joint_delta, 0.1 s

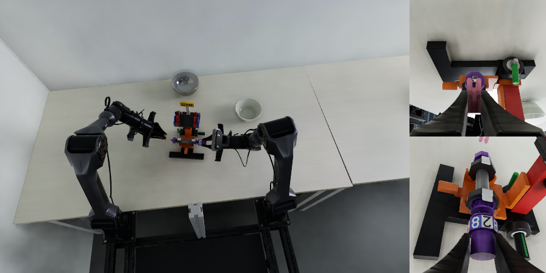R joints 14 118 -37 -67 -56 -4, 316 -65 58, 30 82 -49, 94 -18 29, 22. L joints -6 117 -75 -46 66 -59, 349 122 98, -10 -66 -75, 98 -19 3, 12. Camera -156 -33 998, 47 -3 -88, -9 -100 -1

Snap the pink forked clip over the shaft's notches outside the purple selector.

R500500500500500500478 L499498502495498506488
